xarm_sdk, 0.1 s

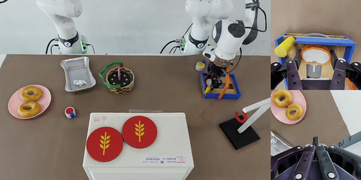R 343 -608 326, 0 0 -100, -50 -87 0, 0. L 386 389 33, 0 0 -100, -100 -1 0, 61. Camera 1059 -40 887, -59 4 -80, 2 100 3
right.set_servo_cartesian([343.1, -607.9, 326.0, 180.0, 0.1, -29.7])
right.set_gripper_position(0)
left.set_servo_cartesian([385.6, 389.2, 32.7, -179.9, 0.2, -89.2])
left.set_gripper_position(586)

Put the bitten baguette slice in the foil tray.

left.set_servo_cartesian([383.4, 387.3, 73.2, -179.8, 0.2, -89.2])
left.set_gripper_position(194)
